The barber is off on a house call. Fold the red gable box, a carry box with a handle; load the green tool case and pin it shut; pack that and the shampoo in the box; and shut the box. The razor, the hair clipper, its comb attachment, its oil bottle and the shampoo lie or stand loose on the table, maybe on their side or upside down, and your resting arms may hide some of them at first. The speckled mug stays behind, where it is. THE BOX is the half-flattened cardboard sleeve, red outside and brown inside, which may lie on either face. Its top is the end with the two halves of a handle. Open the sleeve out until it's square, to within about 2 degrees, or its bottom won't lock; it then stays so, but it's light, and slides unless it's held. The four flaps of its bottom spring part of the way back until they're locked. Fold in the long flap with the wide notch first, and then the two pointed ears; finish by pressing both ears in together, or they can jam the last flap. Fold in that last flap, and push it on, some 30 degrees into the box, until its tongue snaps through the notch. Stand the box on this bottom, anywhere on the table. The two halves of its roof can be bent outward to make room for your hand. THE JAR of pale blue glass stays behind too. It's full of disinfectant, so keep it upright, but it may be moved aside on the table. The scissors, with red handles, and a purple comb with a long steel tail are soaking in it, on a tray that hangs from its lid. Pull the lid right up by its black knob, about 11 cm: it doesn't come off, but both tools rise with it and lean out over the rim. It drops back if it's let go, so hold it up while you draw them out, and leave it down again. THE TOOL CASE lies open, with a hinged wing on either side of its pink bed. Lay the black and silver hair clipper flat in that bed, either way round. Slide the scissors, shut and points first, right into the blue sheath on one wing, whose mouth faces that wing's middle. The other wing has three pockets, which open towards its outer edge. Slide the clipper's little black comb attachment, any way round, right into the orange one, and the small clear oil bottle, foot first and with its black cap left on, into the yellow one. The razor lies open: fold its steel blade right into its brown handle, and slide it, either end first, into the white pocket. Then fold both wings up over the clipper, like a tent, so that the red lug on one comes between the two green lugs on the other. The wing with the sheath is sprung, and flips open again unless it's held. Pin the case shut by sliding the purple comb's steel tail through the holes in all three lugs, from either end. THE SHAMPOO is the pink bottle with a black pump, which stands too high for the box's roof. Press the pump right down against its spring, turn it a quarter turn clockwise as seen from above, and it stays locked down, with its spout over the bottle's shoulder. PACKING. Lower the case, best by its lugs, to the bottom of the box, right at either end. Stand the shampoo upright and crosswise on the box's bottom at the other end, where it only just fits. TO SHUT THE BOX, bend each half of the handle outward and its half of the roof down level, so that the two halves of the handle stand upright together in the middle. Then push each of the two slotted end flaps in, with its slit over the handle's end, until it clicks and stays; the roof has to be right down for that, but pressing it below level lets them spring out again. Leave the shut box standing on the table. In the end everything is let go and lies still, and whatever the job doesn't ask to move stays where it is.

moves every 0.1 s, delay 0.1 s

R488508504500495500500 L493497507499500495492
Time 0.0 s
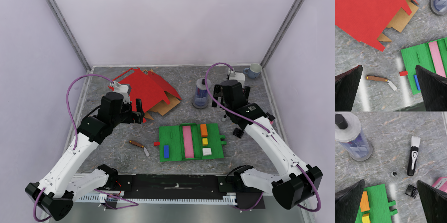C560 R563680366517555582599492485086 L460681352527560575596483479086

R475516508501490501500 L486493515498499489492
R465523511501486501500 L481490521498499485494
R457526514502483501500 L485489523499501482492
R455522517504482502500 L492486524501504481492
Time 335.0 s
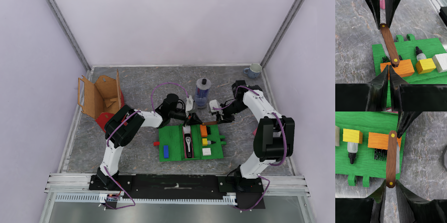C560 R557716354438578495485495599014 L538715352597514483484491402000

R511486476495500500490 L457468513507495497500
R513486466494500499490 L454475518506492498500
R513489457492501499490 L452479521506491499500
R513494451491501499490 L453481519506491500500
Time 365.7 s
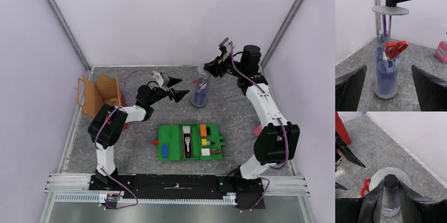C560 R541662399424518562563498578023 L521683387586476545546495411073

L513490503503475499500
L505495509502481500500
L504499513501487501500
L507501513501493502500
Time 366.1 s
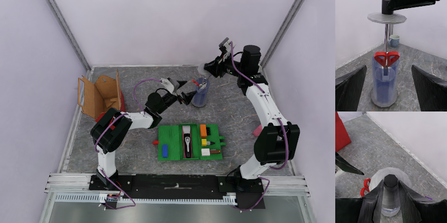C560 R541662399424518562563498578023 L525680387575472560561496421073

L511504512500496503500
L512508506499499504500
L513509503499500504500
L513508501499501504500
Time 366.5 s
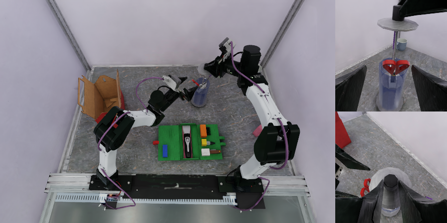C560 R541662399424518562563498578023 L526679392572472563565496424073

L514507501500501504500
L514507500499502504500
L513507499500502504500
L511506497500502504500
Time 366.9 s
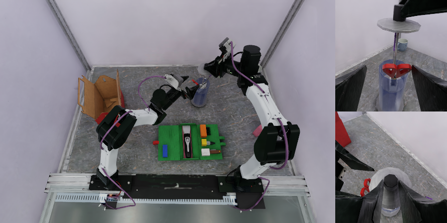C560 R541662399424518562563498578023 L529679394572472563565496424073

L509507496500502503500
L508506495499502503500
L507505494500502503500
L507504494500502503500
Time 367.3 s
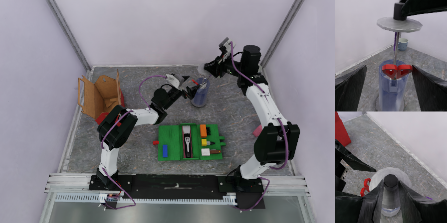C560 R541662399424518562563498578023 L529680395572473563565496424073

L507504494500502503500
L507503494500502503500
L505502496
L502501498
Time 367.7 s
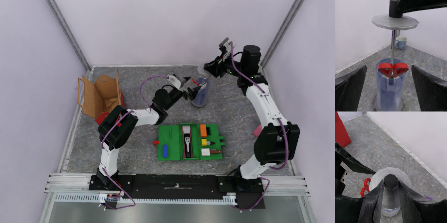C560 R541662399424518562563498578023 L531682393574475563564497423073

hold
L499498500501500500483
L499497500500500499483
L499497500500500499487
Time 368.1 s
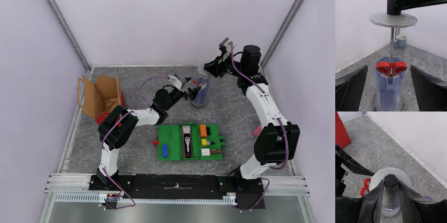C560 R541662399424518562563498578023 L531682393574475563564498423057

L499497500
L499497500
L499497500
L499498500
L499498500500500499481
L499498500500500499481
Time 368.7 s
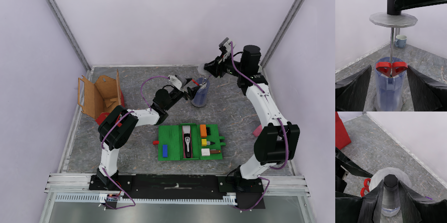C560 R541662399424518562563498578023 L531682393574475563564498423052

L499498500500500499486
L499498500500500499493
L499498500500500499493
L499498500500500500493
L499498500501500500475
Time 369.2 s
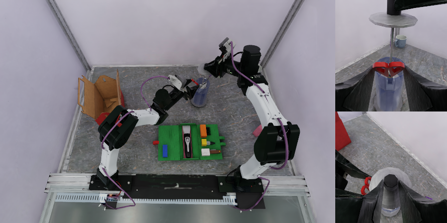C560 R541662399424518562563498578023 L531682393574475563564498423045

hold
L500498500
L500498499
hold
L500498500
hold
hold
hold
hold
L500498499
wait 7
L495489496
L490479493
L486470489
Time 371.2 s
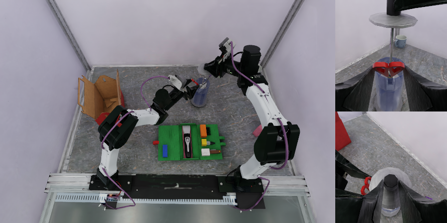C560 R541662399424518562563499578023 L531680393574474562564498423045

L484469486
L483476486497500502490
L484488489494500504490
L484499492491499506490
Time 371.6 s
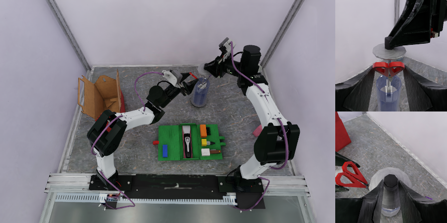C560 R541662399424518562563499578023 L526661387573466560563500423045

L485503494489499507490
L486512495482497510490
L487519496476495513490
L487526498471494515490
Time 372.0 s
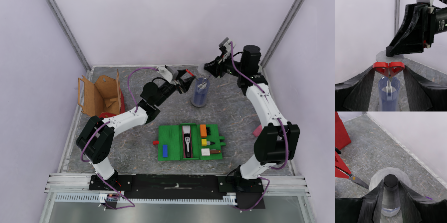C560 R541662399424518562563499578023 L522655384574473562564499423045

L487529499468493515490
L486530500467491515490
L486535499466491516490
R501513500 L484539497465490516490
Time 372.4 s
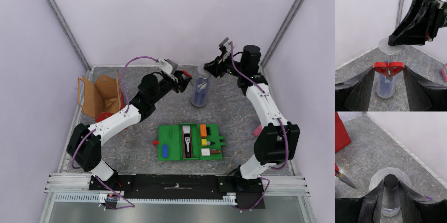C560 R541662399424518562563499578023 L518656383572495569569489428045

R500527500 L484542495465490516490
R500540500 L482544492465490516490
R500547500 L482545491466490516490
R500547499 L482547490466490516490
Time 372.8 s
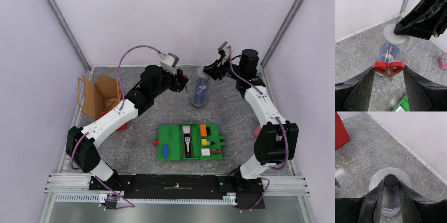C560 R541670399424518562563498578023 L514659382566521572575480437045

R500548500 L483553491466490517490
R499544500 L483561492465490518490
R500539500 L481564491464490519490
R500532499 L480563489464490519490
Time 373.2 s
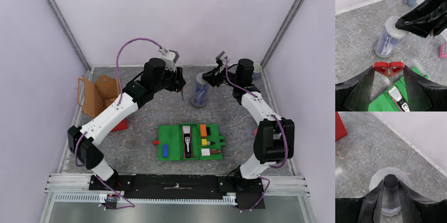C560 R541681400424518562563498578023 L512666380559545568581475447045

R500527499 L479559488465489518490
R500521498 L476557488466489518490
R499517498 L475557487466489518490
R500512498499500500504 L474557485466489518490
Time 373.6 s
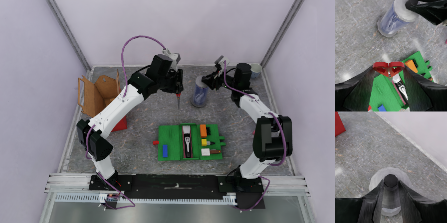C560 R541685400424518562563498578023 L508675378548567557587473459045

R500511498 L475557483466489518490
R500511498499500500514 L475557481465490518490
R500511498499500500510 L475557480465490518490
R500510498499500500525 L475557479465490518490
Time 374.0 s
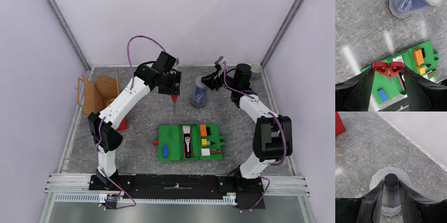C560 R541686399424518562563499578034 L504686378534584542593476472045

R501506500500500500516 L474558476465490518490
R512497494500501499512 L474558474465491518490
R522487487 L474558473464491517490
R531479479 L474558474464490517490
